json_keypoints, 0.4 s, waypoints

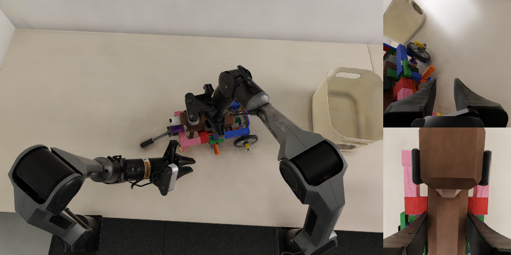R 325 -27 114, -5 25 -97, 97 25 1, 44. L 195 15 79, 25 -84 -49, -72 18 -67, 22. Camera -3 0 878, 37 2 -93, 6 -100 0
{"right": {"points": [331.9, -57.1, 229.9, 294.4, -34.9, 113.6, 356.3, -18.9, 114.2]}, "left": {"points": [165.3, 115.2, 137.4, 179.6, 18.8, 64.3, 210.0, 11.0, 92.8]}}

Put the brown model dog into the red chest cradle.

{"right": {"points": [335.8, -58.3, 223.4, 318.0, -30.7, 107.5, 337.3, -25.7, 107.5]}, "left": {"points": [165.4, 115.3, 137.5, 179.8, 18.8, 64.4, 210.3, 11.0, 93.1]}}
